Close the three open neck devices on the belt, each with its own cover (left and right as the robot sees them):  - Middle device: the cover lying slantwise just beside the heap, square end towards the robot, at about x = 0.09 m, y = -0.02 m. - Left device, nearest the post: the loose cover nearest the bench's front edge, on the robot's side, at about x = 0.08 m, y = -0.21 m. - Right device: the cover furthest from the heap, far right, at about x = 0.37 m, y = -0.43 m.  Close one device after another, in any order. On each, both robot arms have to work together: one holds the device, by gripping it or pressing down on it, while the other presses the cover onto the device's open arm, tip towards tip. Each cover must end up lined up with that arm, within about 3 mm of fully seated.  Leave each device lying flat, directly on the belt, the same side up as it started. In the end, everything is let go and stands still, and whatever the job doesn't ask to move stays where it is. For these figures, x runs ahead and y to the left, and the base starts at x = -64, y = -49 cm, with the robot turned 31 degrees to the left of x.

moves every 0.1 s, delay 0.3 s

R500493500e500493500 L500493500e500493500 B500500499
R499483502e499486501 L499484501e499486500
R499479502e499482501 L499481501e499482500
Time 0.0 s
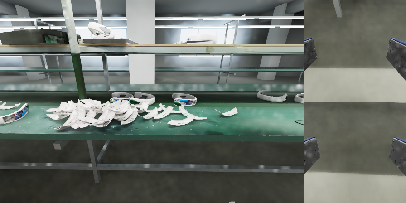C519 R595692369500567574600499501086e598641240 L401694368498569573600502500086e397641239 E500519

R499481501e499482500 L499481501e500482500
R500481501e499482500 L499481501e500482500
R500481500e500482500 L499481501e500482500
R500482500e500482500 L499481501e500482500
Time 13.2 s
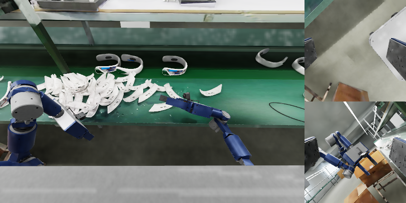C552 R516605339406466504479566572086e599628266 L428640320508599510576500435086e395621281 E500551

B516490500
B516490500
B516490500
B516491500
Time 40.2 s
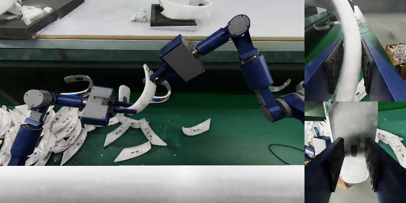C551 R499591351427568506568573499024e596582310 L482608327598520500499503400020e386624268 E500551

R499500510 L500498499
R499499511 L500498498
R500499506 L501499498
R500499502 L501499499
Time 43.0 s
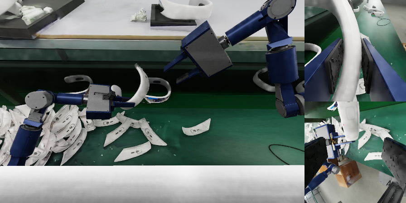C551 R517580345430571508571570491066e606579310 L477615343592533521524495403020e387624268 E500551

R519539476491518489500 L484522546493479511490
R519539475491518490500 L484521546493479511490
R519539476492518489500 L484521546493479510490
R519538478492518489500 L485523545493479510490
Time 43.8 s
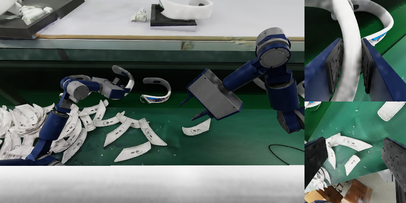C551 R535613326466592517566536434066e611590304 L463636383549566556579493439019e404620281 E500551

R519539508491519490500 L495529532497482507490
R520538508491519490500 L496527527497486506490
R517537507492517491500 L497525517495491504490
R515536506493515492500 L499522509494496502490
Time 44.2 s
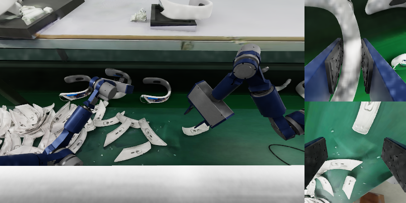C551 R543630328484598511547517413066e609595301 L460650399520574565595501468019e418615286 E500551

R509532503495509495500 L499520505494498501490
R504528501497504498500 L500519504495499501490
R502515501 L499514503497500501490
R500503500 L499510501
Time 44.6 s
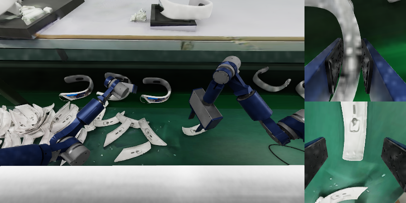C551 R550646330499600501526501403066e607599299 L459661405509579560598505479019e425608292 E500551

L499504500
hold
hold
L498501500
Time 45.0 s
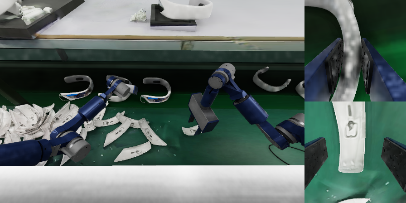C551 R551652330500600498523498403066e606602297 L460666407509581558598505479019e425605295 E500551

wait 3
R499504500500500501494 L500500500499500500526
R497509501500500503494 L500500500499500500526
R497516501499499504500 L500499501500499499513
R497521501498499504500
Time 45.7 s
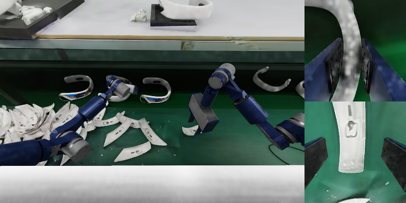C551 R551653330500600498523499403065e606602296 L459666407509581558598505479025e425604295 E500551

R498521500 L499497497
R499520500 L499494496
R500516500 L499489491
R501512500 L498482487
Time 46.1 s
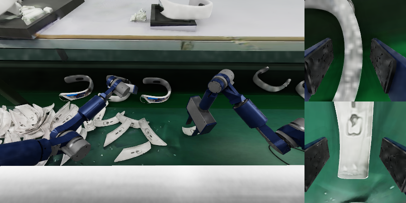C551 R549660331495600498525499403062e607605294 L459665407508581558598505479044e425604295 E500551

R500506500500500501460 L498479485
R500501499500500501460 L498479484
R500499500500500500460 L498483487
R501500500500500500460 L498488490
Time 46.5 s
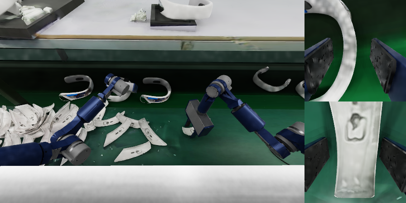C551 R549666331494600497525499403053e607607291 L460658403509581558598504479044e425607293 E500551

R500500500500500500460 L499495495
hold
hold
hold
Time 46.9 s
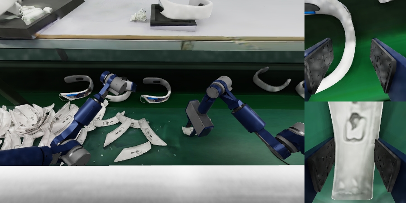C551 R549666331493600497525499403043e608608291 L459651398510581558598503479044e425610290 E500551

R500491500 L499493495498501497526
R500482500 L498487489496501494526
R500472499 L496480482494501489507
R499463500501500501490 L495474477492502485500
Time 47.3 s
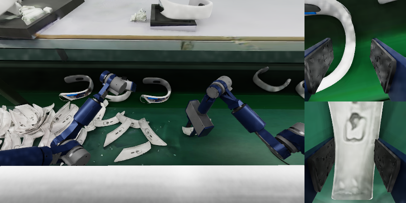C551 R549666330494600497525499403043e608607291 L459651397510581557598503479054e425610290 E500552

R490464501504497506490 L494472476492502485500
R483469501506494510490 L495472476492502485500
R475473500509492515490 L495472476492502484500
R469475500511491519490 L495471476492502484500
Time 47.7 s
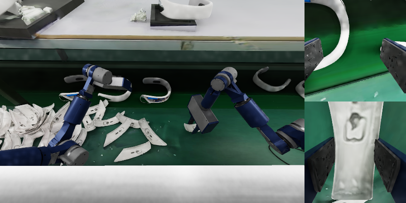C551 R548654330492600498526500403043e608605294 L457643388526584548596483477070e422611290 E500552

R468477500512490520490 L495471476491502485500
R468477500512490520490 L495470476492502485500
R468477499511490520490 L495470477492501485500
R468477499512490520490 L495471477492502485500
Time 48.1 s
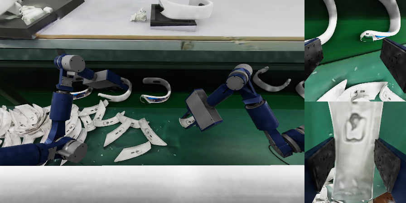C551 R536641331467594510535522409043e611607290 L455631378547580536588458478070e419609291 E500552

R468477499512490520490 L495470477492502484500
R468477499511490520490 L495470476492502485500
R468477499511491520490 L495470476492502485500
R468476499511491520490 L495470476492502484500
